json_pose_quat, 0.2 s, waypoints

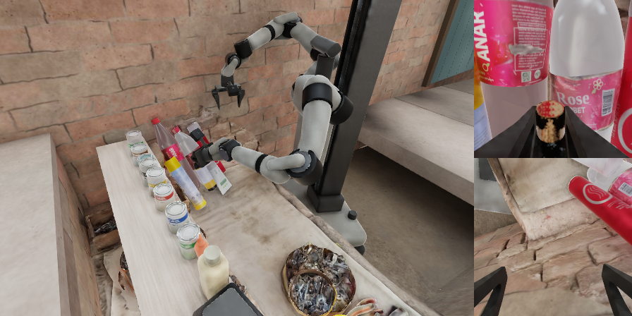R 324 -149 341, -4 8 -100, 98 17 -2, 87. L 481 5 183, 60 -62 -50, -70 -71 5, 25. Camera 393 884 770, -8 -82 -56, -99 10 0
{"right": {"position": [0.324, -0.149, 0.341], "rotation": [0.039, -0.643, -0.764, -0.017], "gripper": 0.087}, "left": {"position": [0.481, 0.005, 0.183], "rotation": [0.208, 0.808, -0.315, 0.453], "gripper": 0.025}}

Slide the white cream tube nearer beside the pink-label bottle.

{"right": {"position": [0.323, -0.148, 0.341], "rotation": [0.040, -0.642, -0.766, -0.015], "gripper": 0.089}, "left": {"position": [0.482, 0.004, 0.175], "rotation": [0.205, 0.810, -0.316, 0.448], "gripper": 0.000}}
